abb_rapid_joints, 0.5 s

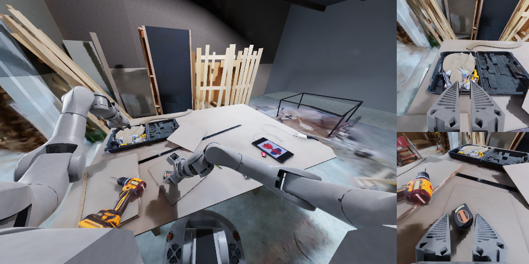R joints -33 -21 -65 -111 73 -61 -38, 295 199 36, 38 53 -76, 82 -58 0, 79. L joints 27 38 -5 -75 -61 79 37, 568 547 205, 62 25 -75, 39 -92 0, 33. Base. Camera -114 28 612, 84 0 -55, 0 -100 -1
T_ROB_R: MoveAbsJ [-32.6,-20.5,-65.2,-111.3,72.7,-61.0,-37.8], vmax, fine, tool0;
T_ROB_R: g_MoveTo 79.4;
T_ROB_L: MoveAbsJ [27.3,37.9,-4.5,-75.2,-60.5,78.9,37.0], vmax, fine, tool0;
T_ROB_L: g_MoveTo 32.9;
Set_base [0.0,0.0,0.0];

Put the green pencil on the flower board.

T_ROB_R: MoveAbsJ [-30.8,-27.3,-60.6,-120.2,84.3,-63.7,-43.8], vmax, fine, tool0;
T_ROB_R: g_MoveTo 72.7;
T_ROB_L: g_MoveTo 33.7;
Set_base [-0.3,-0.1,0.0];
